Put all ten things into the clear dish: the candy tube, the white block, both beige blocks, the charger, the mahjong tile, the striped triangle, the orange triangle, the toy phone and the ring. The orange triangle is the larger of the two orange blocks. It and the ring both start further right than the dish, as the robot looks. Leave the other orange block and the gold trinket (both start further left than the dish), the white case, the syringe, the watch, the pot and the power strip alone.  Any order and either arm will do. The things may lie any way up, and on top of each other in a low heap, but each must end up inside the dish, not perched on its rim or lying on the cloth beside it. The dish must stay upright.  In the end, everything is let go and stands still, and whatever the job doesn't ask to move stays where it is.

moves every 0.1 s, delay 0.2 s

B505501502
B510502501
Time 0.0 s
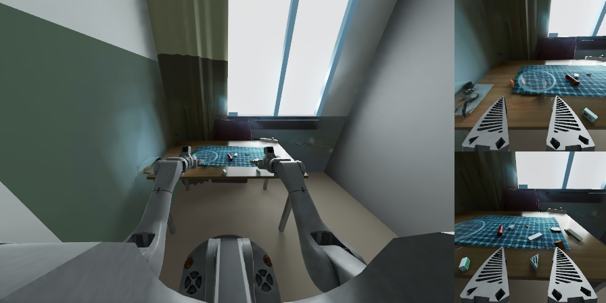C527 R558618440496545589600500504119e553594284 L444617438498545589600500502118e439593282 E500527

B515502501
B519503500
B521504500
B522504500
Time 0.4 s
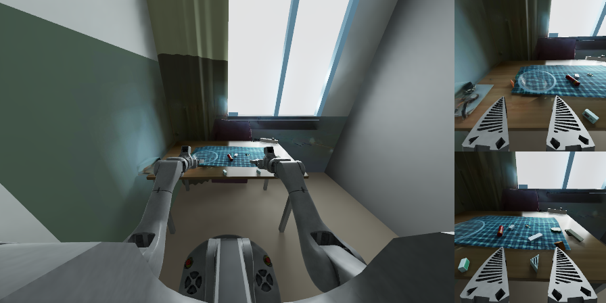C527 R558618441496545589600500504119e553594285 L444617439498545589600500502118e439593283 E500527

B522504500
B522504500
B522504500
B522505500
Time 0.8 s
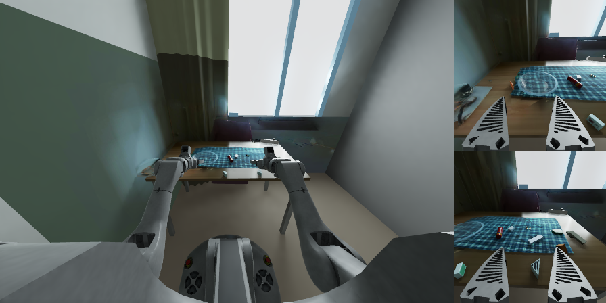C527 R555620443496545589600500504119e551596286 L442619440497545589600500503118e436596284 E500527

B522505500
B522505500
B523505500
B523504500
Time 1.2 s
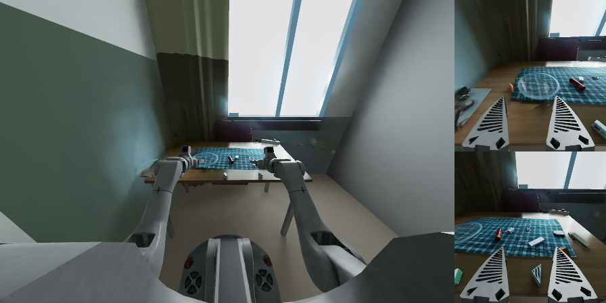C528 R554622437498545589600500503119e548598281 L441621437499545589600500501118e433597280 E500527

B523504500
B523504500
B522504500
B522505500
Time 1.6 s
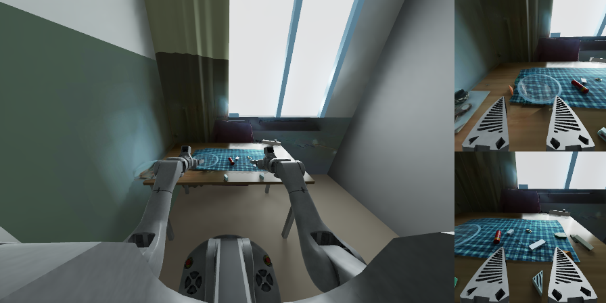C526 R556614444496545589600500505119e552591287 L442613441497545589600500503118e437590284 E500527

B522505500
B522505500
B522505500
B522504500
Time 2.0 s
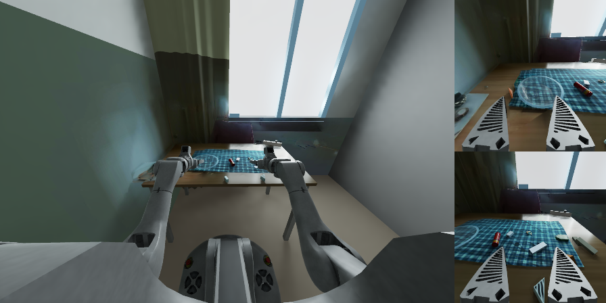C527 R560617442497545589600500503119e554593286 L447616441499545589600500501118e440592285 E500527

B523504500
B523504500
B523504500
B523505500
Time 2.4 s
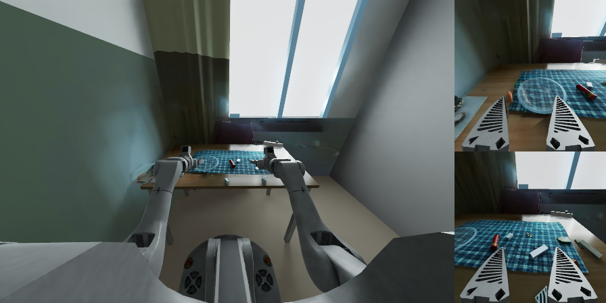C527 R555614446496545589600500505119e551590289 L441612443497545589600500503118e436589286 E500527

B522505500
B522505500
B522505500
B522504500
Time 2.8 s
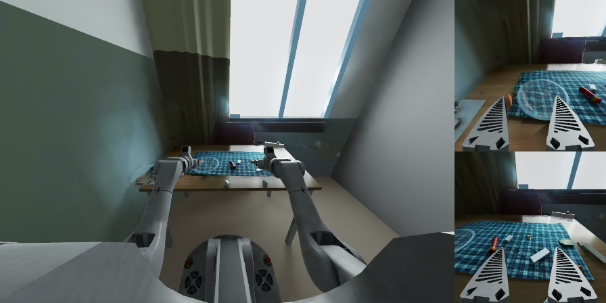C527 R558615445496545589600500504119e554591289 L445614443497545589600500503118e440591286 E500527

B522504500
B522504500
B522504500
B523505500
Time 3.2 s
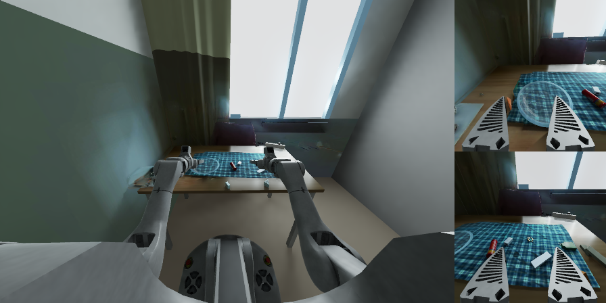C527 R557616443497545589600500503119e552592286 L444615441498545589600500502118e437592285 E500527

B523505500
B523505500
B523505500
B522504500
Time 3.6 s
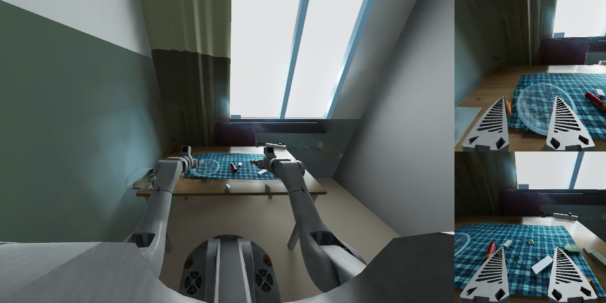C527 R559619439497545589600500504119e554595283 L446618437498545589600500502118e440595281 E500527

B522504500
B522504500
B522505500
B522505500
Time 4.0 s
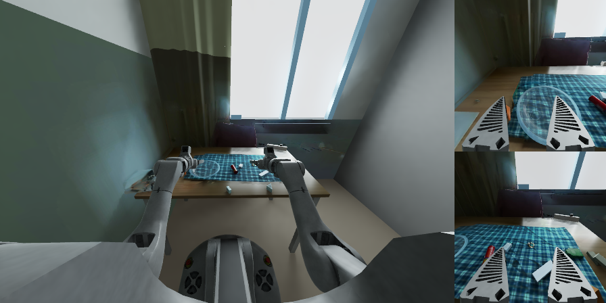C527 R559614445496545589600500504119e554591288 L446613442498545589600500502118e440590286 E500527

B523505500
B523505500
B523504500
B523504500
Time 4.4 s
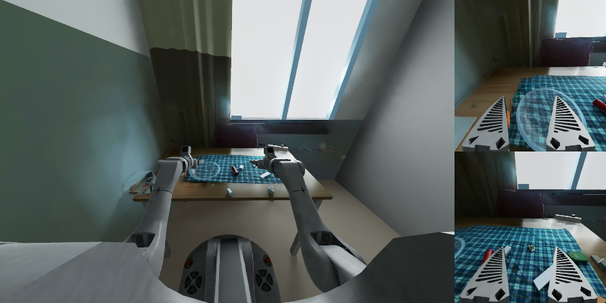C527 R556616443497545589600500504119e550592286 L442615441498545589600500502118e436591285 E500527

B522504500
B522504500
B522505500
B522505500
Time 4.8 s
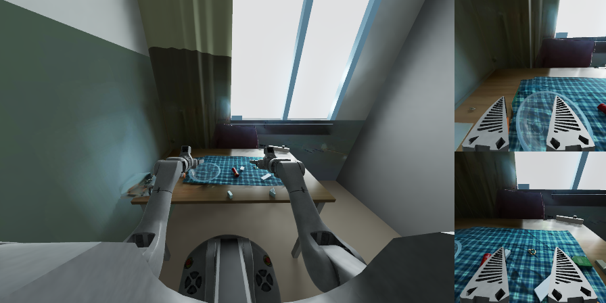C527 R558618443497545589600500503119e552594286 L445617441499545589600500501118e438594285 E500527

B522505500
B522505500
B523504500
B523504500
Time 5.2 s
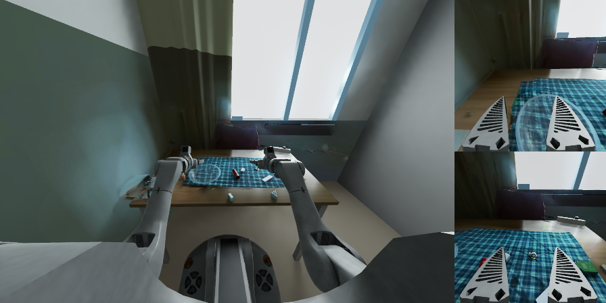C527 R555618442496545589600500504119e551594286 L442617440498545589600500502118e437594283 E500527

B523504500
B523504500
B522505500
B522505500
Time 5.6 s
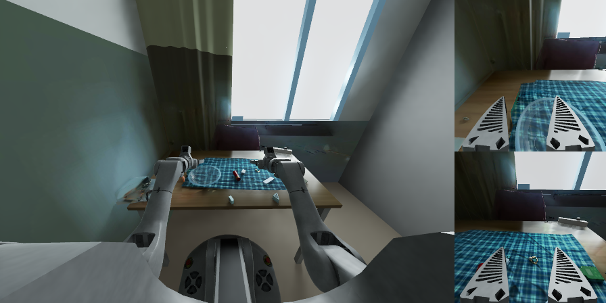C527 R558620444497545589600500504119e553597287 L445619442498545589600500502118e439596286 E500527

B522505500
B522505500
B522504500
B522504500
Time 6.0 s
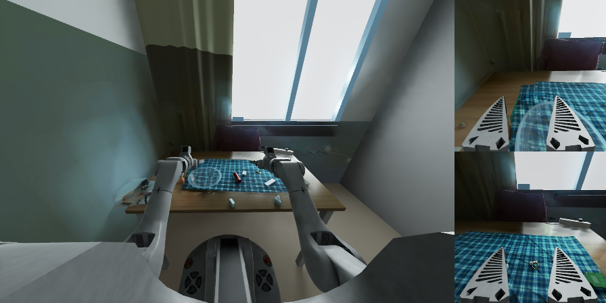C527 R557621440497545589600500503119e551597284 L444619439499545589600500501118e436596283 E500527

B522504500
B523504500
B523505500
B523505500
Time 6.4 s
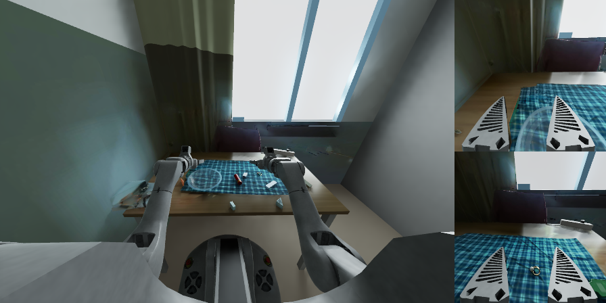C527 R556617442497545589600500504119e552593286 L443616440498545589600500502118e437592284 E500527

B523505500
B522505500
B522504500
B522504500
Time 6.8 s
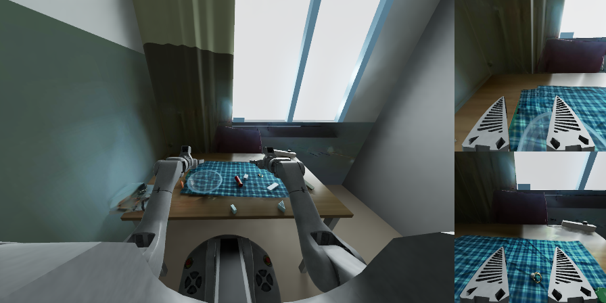C527 R557618443496545589600500505119e553594287 L444617441497545589600500503118e438593284 E500527

B522504500
B522504500
B523505500
B523505500
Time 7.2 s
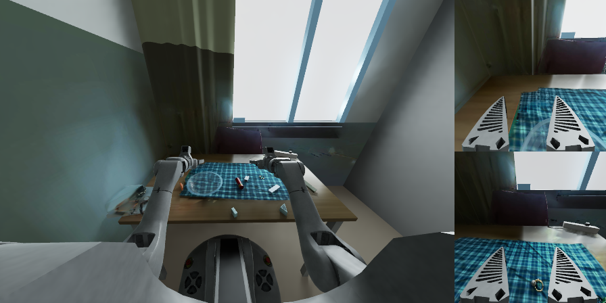C527 R557615444497545589600500503119e550592287 L443614443499545589600500501118e436591287 E500527

B523505500
B523505500
B522504500
B522504500
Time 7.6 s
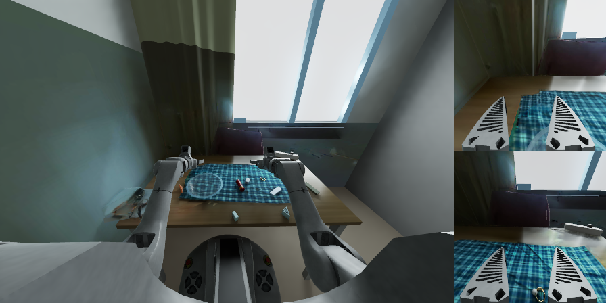C527 R558616443497545589600500504119e552592286 L445615441498545589600500502118e438592285 E500527

B522504500
B522504500
B522505500
B522505500
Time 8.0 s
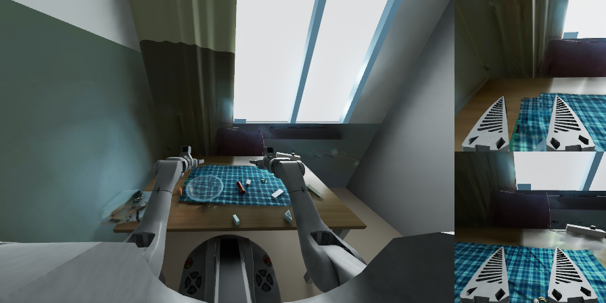C527 R556617443497545589600500504119e551593286 L443616441498545589600500502118e436593284 E500527

B522505500
B523505500
B523504500
B523504500
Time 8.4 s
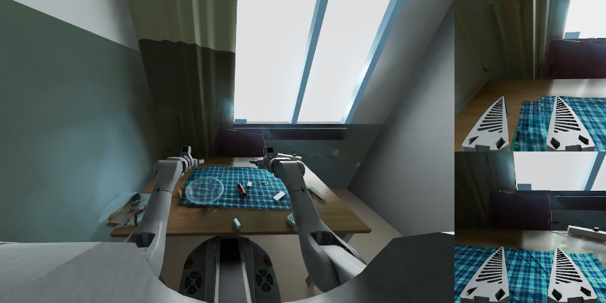C527 R556616445496545589600500504119e552592289 L443615443498545589600500502118e437591287 E500527

B523504500
B522504500
B522505500
B522505500
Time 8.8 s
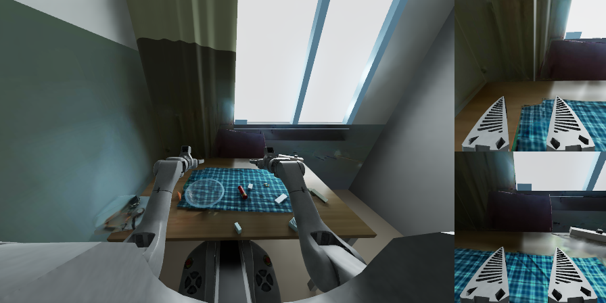C527 R557617443495545589600500506119e554593287 L444616440496545589600500504118e440593283 E500527

B522505500
B522505500
B523504500
B523504500
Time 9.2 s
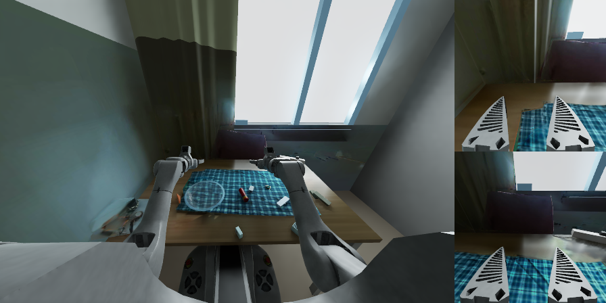C527 R556620446497545589600500504119e551596289 L443619444498545589600500502118e437596287 E500527

B523504500
B523504500
B522505500
B522505500
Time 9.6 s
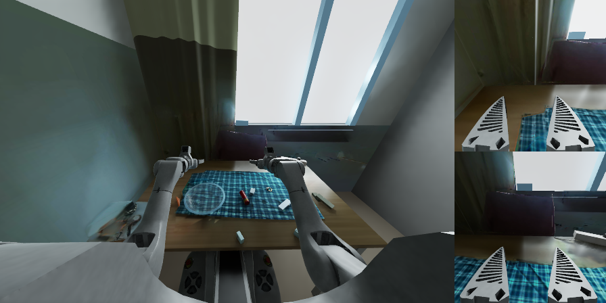C527 R559617446497545589600500504119e554593289 L445616443498545589600500502118e439593287 E500527

B522505500
B522505500
B522504500
B522504500
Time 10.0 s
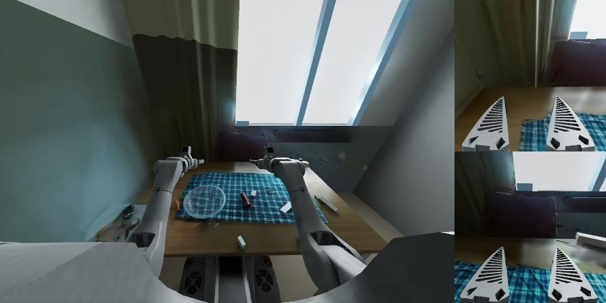C527 R556615445496545589600500505119e552591288 L443614442497545589600500503118e438590286 E500527

B522504500
B518504500
B513503500
B508503500
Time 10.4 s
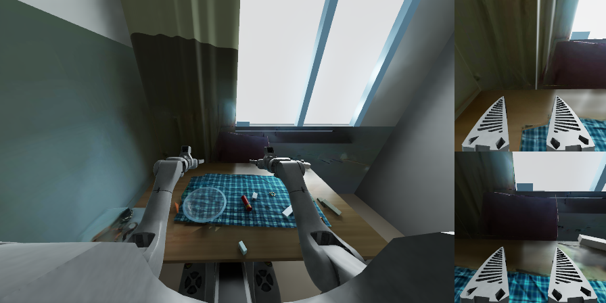C527 R558617443497545589600500503119e552593286 L444616442498545589600500502118e437593285 E500527

B505502500
hold
hold
hold
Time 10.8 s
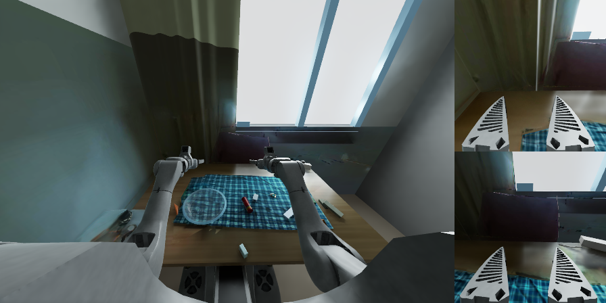C528 R557617442497545589600500503119e551593286 L443616441498545589600500502118e437593284 E500527

hold
R502500492499497498460 L499499492
R505500483498494496460 L498498483501500500500
R510503467495485491460 L495500465503500500500
R513504455492478486472 L493501451505500500500
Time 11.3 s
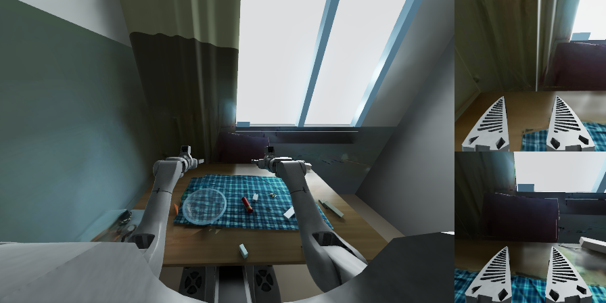C528 R558616440495546589600497507076e558594284 L443614438498544590600500502118e436595279 E500527

R521505451491475482481 L492501437507500500500
R521505452491473481500 L493500429509500499500
R521504455490472480500 L492501424509500499500
R520502458491471480500 L492502423509500500500
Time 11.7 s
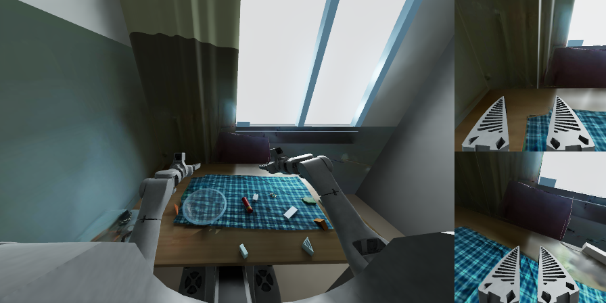C528 R561617422475558578588481543046e584592280 L440612417498534594600500502118e436600255 E500527

R521498463492471480500 L493502424506501500500
R520499464491471480500 L493502424504501499500
R520496465492472480500 L493500424
R521493468493472481500 L493501424
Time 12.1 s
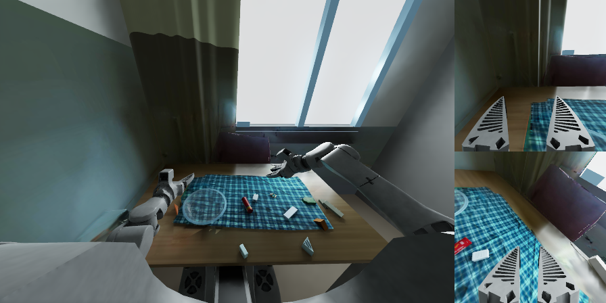C528 R566620404464576555555470578047e610577280 L437610388498523597600500502118e437596220 E500527

R520495468493471481500 L493500424
R520495469493471481500 L492499424
R518498469493472481500e511468513 L492499425
R516501469493472482500e514459513 L492499425
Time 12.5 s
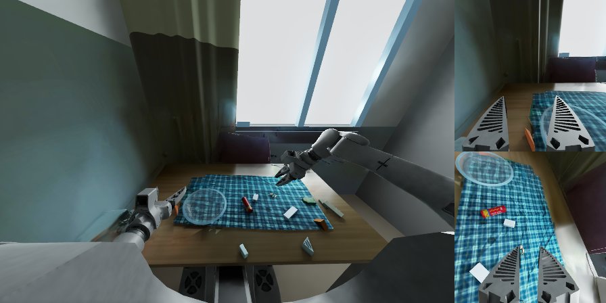C528 R572621389468590530510472595047e620561283 L434608359498522597600500502118e440579191 E500527

R519503472494471482500 L492500435
R519501475495471483500 L493500444
R516506480496474484500 L495501460e499455480
R515510483497475485500 L496502471e496468488
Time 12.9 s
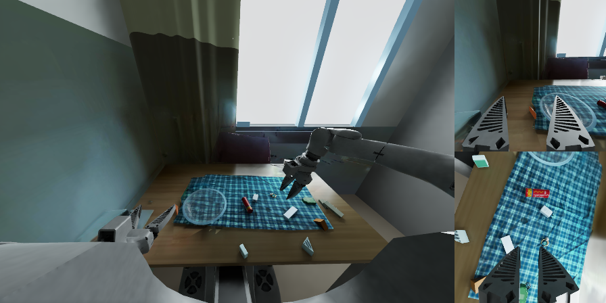C528 R578630371484599506466489593047e624549287 L432606334498523597600500502118e443556173 E500527

R508507492499482490500 L498502485
R503506497500489494500 L499501494
R501505497500495497500
R500502499
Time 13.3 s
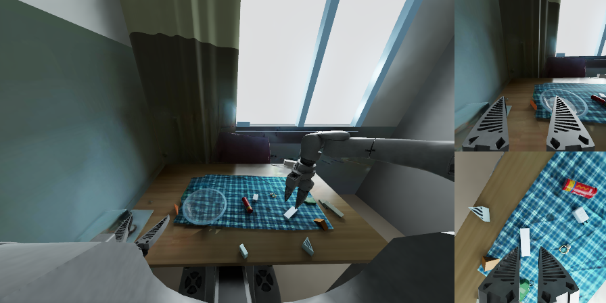C528 R583636365499600500442499582047e624542290 L431607327498524597600500502118e443547169 E500527

hold
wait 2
R500507495
R498514489
R499519489
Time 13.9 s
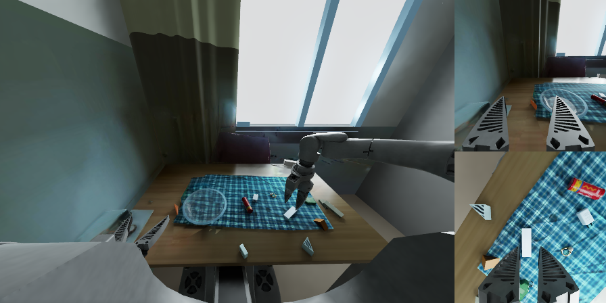C528 R583636364500600501441499581047e624542290 L431607327498524597600500502118e443546169 E500527

R500520493
R501517496e500497501
R501513498e500494503
R500501507
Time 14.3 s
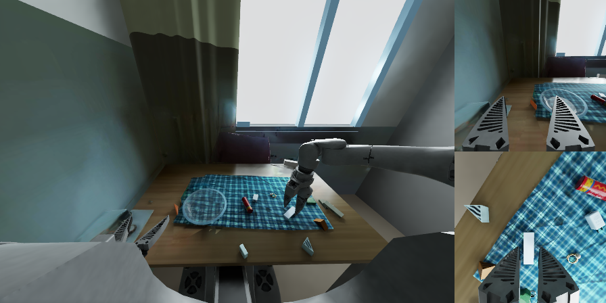C528 R583645359500600499440501580047e625543289 L431607327498524597600500502118e443546169 E500527

R498501504
R499502500
hold
hold
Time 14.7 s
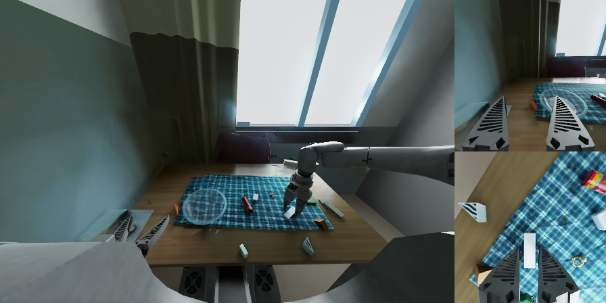C528 R583646362500600501440500580047e625542289 L431607327498524597600500502118e443546169 E500527

R499501499
R499501499
R499501499
R499501499
R499501498
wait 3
R500500499500500500495
R500500499500500500495
R500500500500500500492
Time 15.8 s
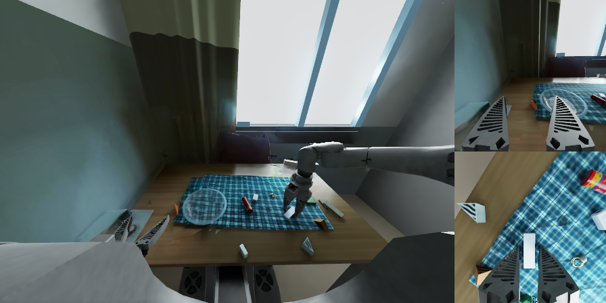C528 R582646361500600500441500581046e625542289 L431607327498524597600500502118e443546169 E500527

R500500500500500500492
R500500500500500500492
R500500500500500500492
R500500500500500500492
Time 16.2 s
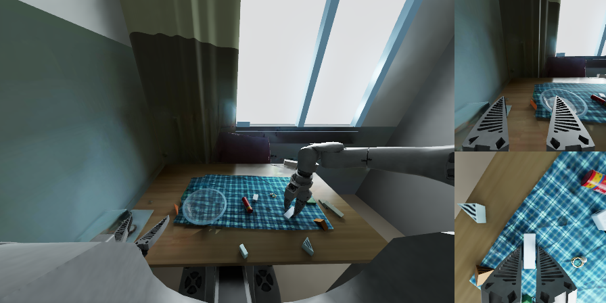C528 R582646361500600500441500581033e625542289 L431607327498524597600500502118e443546169 E500527

R500500500500500500492
R500500500500500500492
R500500500500500500495
R500500500500500500495
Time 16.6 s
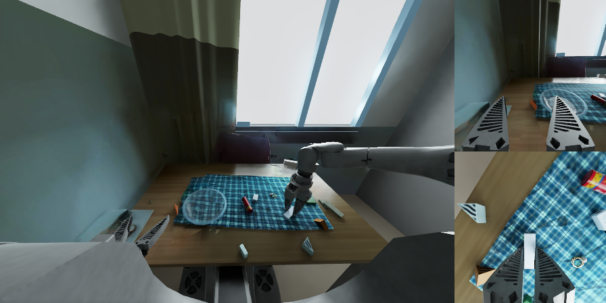C528 R582646361500600500441500581026e625542289 L431607327498524597600500502118e443546169 E500527

R500491500500500500506
R500482500
R501471502
R501465503
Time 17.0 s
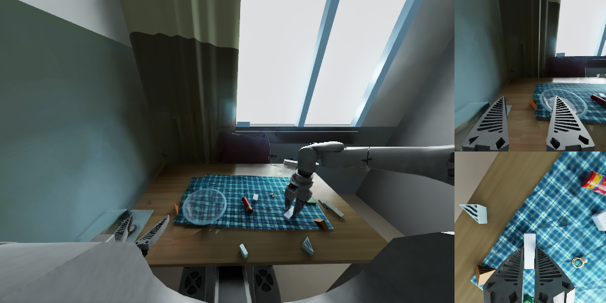C528 R582644361500600500441500581026e625541289 L431607327498524597600500502118e443546169 E500527

R501476503
R500490503e501491501
R500497501e500493502
R499493506
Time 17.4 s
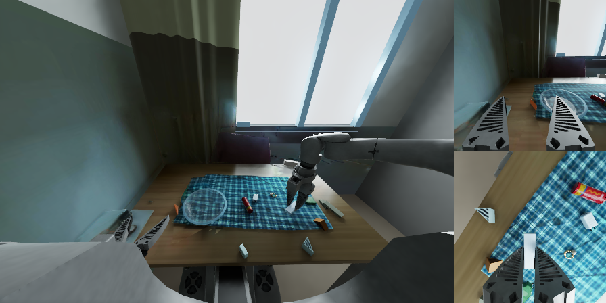C528 R583637360500600499441501581026e626538289 L431607327498524597600500502118e443546169 E500527

R499496504
hold
hold
hold
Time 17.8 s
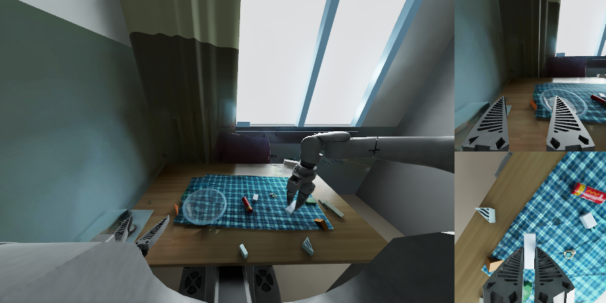C528 R582635361500600500441500581026e626537290 L431607327498524597600500502118e443546169 E500527

hold
R492496501
R484493501
R467490501500502500500
R454488503
R439491504500503501500e481489535
R430495504501505501500e473488542
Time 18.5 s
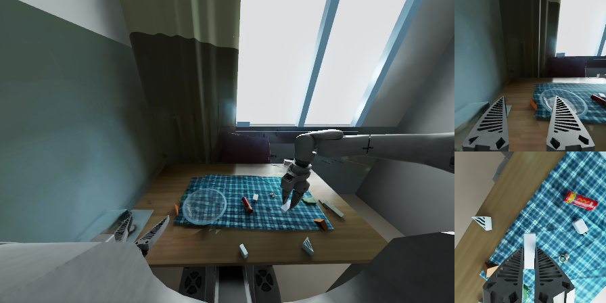C528 R571632361500600500443500582026e622536296 L431607327498524597600500502118e443546169 E500527

R427493510503505500500
R426496506501505500500
R425499504500505501500
R425501503501506501500e447497540
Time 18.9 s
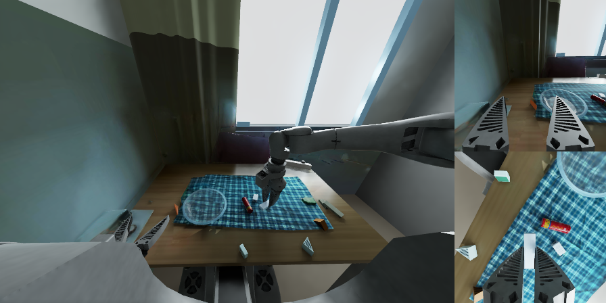C528 R543631363499600501450499587026e609534311 L431607327498524597600500502118e443546169 E500527

R425502501501506501500e442496536
R427498505501506500500
R425498505501506500500
R424501501500505501500
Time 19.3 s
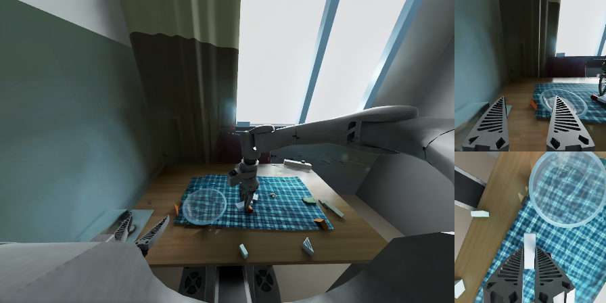C528 R514631364498600502460497591026e587534324 L431607327498524597600500502118e443546169 E500527

R424502499500504501500e428501511
R425502500500504501500e425498504
R433502504501503500500
R440507502501502500500
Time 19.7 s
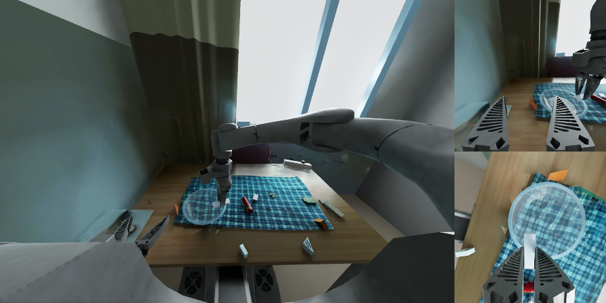C528 R486632364497600502467497594026e561537328 L431607327498524597600500502118e443546169 E500527

R460517497
R477524496
R492524499
R497520499e496506497
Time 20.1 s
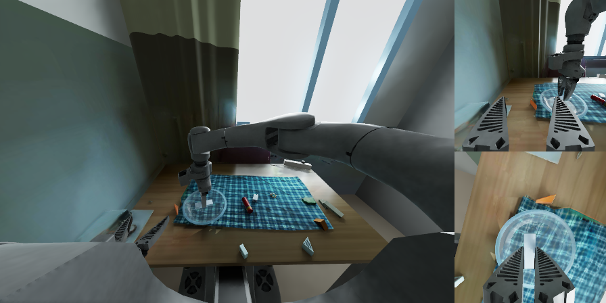C528 R470637365497600503470497595026e543540326 L431607327498524597600500502118e443546169 E500527

R499515500e499502499
R497509500
R498506500
R499506499
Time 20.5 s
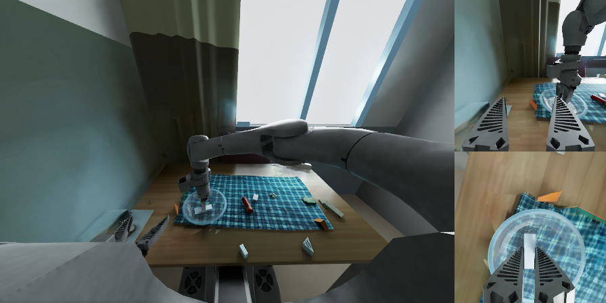C528 R469643365497600503469496595026e541543324 L431607327498524597600500502118e443546169 E500527

R499503499
R498501499
R498501499
hold
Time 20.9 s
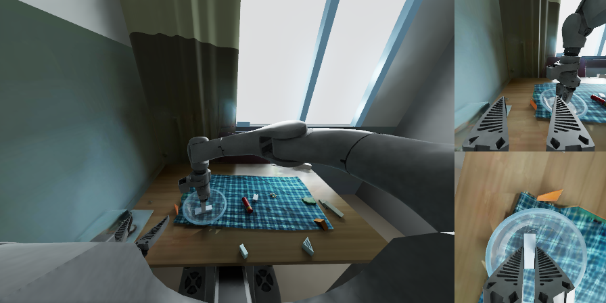C528 R469644364497600503469497595026e541543324 L431607327498524597600500502118e443546169 E500527

hold
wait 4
R500500501500500500514
R500500501500500500512
R500499500500500500508
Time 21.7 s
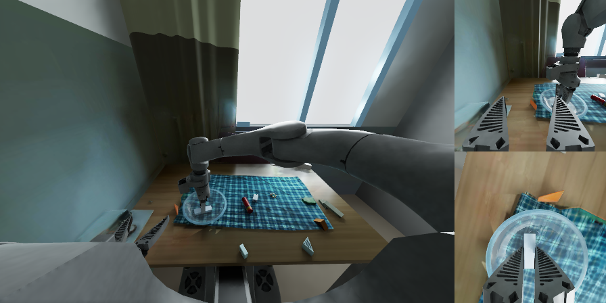C528 R469645364497600502469497595029e540543324 L431607327498524597600500502118e443546169 E500527

hold
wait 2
R501491500
R501483500
R502468502
